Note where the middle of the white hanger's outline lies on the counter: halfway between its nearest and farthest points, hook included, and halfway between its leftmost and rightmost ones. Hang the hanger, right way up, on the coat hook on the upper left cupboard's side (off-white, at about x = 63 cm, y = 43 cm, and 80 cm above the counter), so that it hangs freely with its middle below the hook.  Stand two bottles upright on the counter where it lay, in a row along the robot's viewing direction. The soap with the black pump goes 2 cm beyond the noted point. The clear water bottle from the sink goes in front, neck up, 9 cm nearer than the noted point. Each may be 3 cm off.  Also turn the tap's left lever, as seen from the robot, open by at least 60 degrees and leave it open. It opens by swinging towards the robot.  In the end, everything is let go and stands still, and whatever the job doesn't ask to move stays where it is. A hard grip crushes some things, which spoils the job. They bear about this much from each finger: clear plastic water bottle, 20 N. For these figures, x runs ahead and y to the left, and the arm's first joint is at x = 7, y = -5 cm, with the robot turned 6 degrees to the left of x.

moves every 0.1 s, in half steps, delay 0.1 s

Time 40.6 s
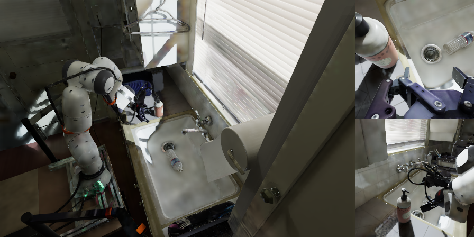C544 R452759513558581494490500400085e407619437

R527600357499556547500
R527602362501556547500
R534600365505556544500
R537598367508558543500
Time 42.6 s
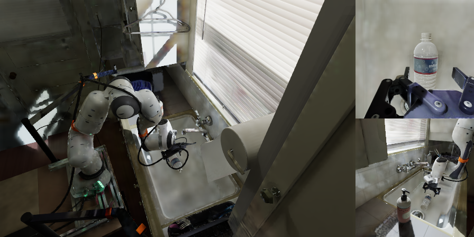C544 R495795455520598494412515454085e441636426

hold
hold
hold
hold
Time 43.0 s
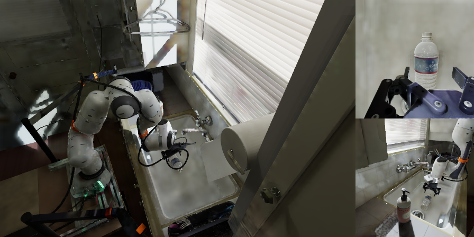C544 R495795455520598495412515454085e441636426

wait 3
R506526497500498500500
R511550492500494500500
R516574493
R519592495
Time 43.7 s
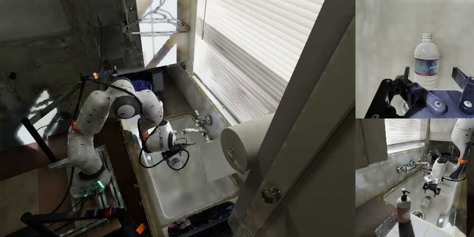C544 R496799454521598495413516452085e443640428

R522594498
R521592503
R519564506
R514538508
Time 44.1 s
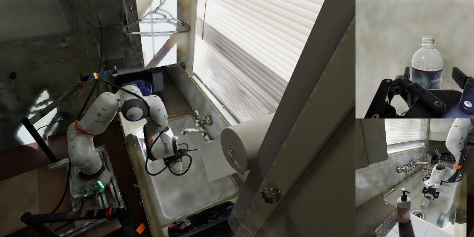C544 R498811452520598494414515452085e449649433

R511516509
R508502507
R507496504
R505496503
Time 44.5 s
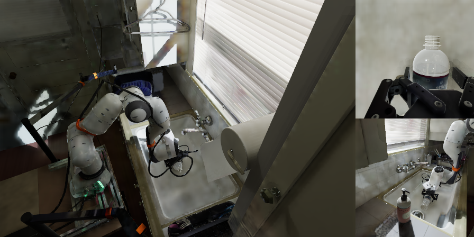C544 R499814453520598495414515452085e450653435

R502496501
hold
hold
hold
R498498499499500502477
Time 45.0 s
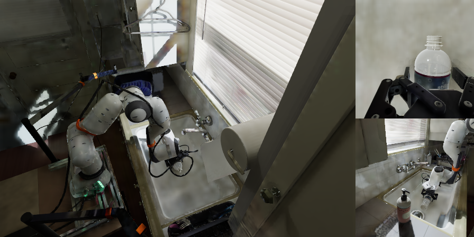C544 R499814454520598495414515452085e450653435

R498498499499500502477
R498498499499500502480
R498498499499498502490
hold
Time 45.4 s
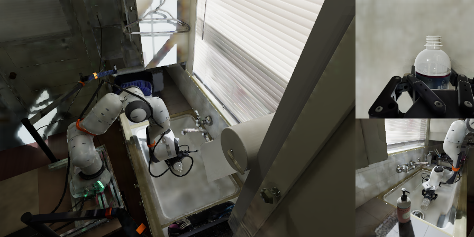C544 R499813454520598495414515452063e450653435

R497498498
R496498495
R496498495
R496500495
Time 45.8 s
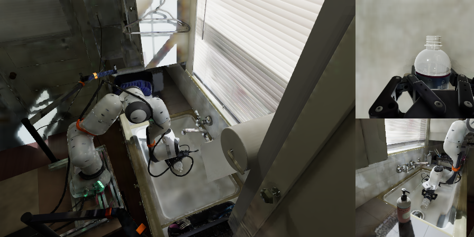C544 R500813454520598496414515451063e451653434

R496500495
R497498496
hold
hold
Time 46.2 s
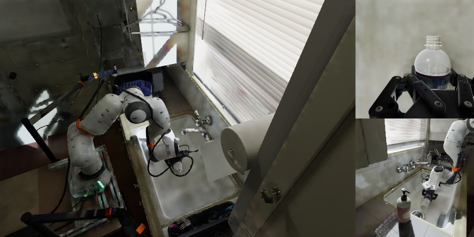C544 R499813454519598495414515451063e451652434

hold
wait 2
R495472504499500497500
R490444506
R472404517488496484500
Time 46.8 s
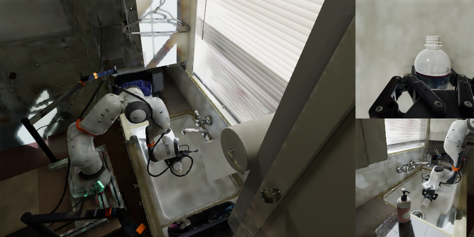C544 R499813453519598495414514451063e449651434

R458374527476494473500
R439354544459488454500
R426342562449486439500
R420338574445480430500
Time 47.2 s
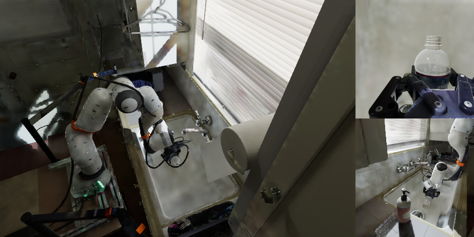C544 R494798456532593482419517444063e437639438

R418338578447478427500
R418340580450474426500
R421346580451474427500
R424354586455470429500
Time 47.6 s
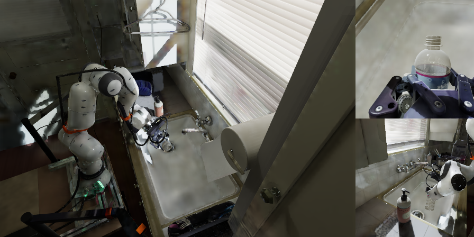C544 R481775468565566463435523427063e413627446

R424360595456468432500
R426370608459462434500
R426376617462458437500
R429390632465452444500
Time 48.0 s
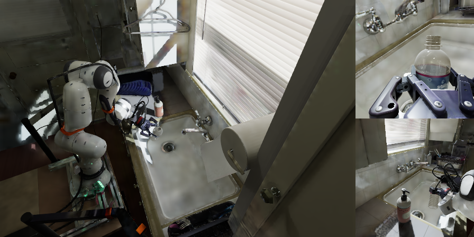C544 R469751480589528464458521411063e399625452

R431400645467448449500
R436412664472440457500
R437422674477432464500
R438444681484426475500
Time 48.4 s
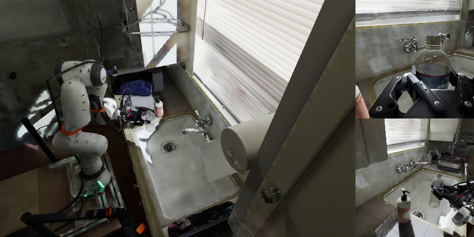C544 R457733497599498487488509401063e390626455

R437460682487424486500
R441500664490432492500
R441532646495442497500
R448566613496460503500
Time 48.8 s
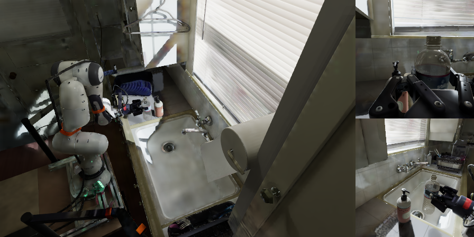C544 R450726521597488522522500402063e387626456

R456592592498472503500
R467582571500482504500
R477566558503488506500
R485544547506490506500
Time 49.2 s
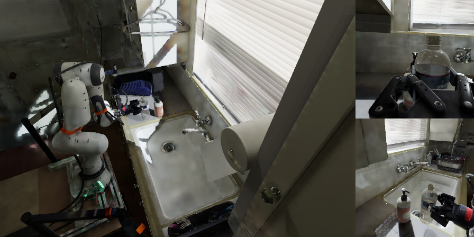C544 R445733529594489533533496406063e386630460

R489530540509492505500
R489522535509492505500
R490522534509492505500
R491522529507492504500
